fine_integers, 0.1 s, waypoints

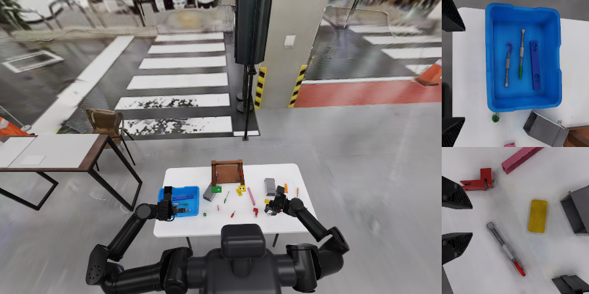R 386 -269 98, 9 6 -99, -42 -90 -9, 33. L 347 352 274, 35 0 -94, 0 -100 1, 104. Camera -84 47 1376, 65 1 -76, -2 -100 -3
38592,-26945,9758,-29899,6658,-1204,3269,34746,35228,27429,30882,66,5508,10420

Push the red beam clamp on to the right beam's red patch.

39513,-25018,8565,-29794,6495,-1880,3219,34726,35238,27421,30833,49,5666,10420
